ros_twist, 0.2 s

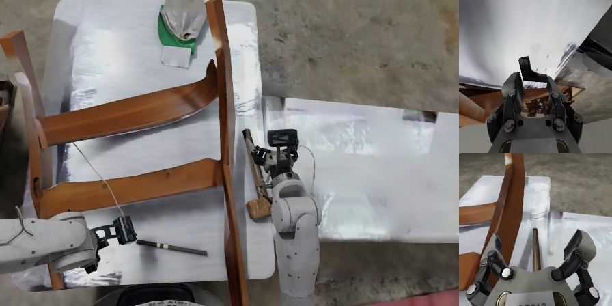R 553 -245 198, 95 13 -29, 14 -99 0, 126. L 247 205 48, 0 0 -100, -92 -39 0, 47. Camera 154 13 1002, 39 -17 -91, 0 -98 18

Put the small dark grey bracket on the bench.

right_twist: {linear: {x: 0.000, y: 0.000, z: 0.000}, angular: {x: 0.00, y: 0.00, z: 0.00}}
right_gripper: {position: 0.126}
left_twist: {linear: {x: 0.001, y: 0.003, z: -0.046}, angular: {x: 0.00, y: 0.00, z: 0.00}}
left_gripper: {position: 0.001}
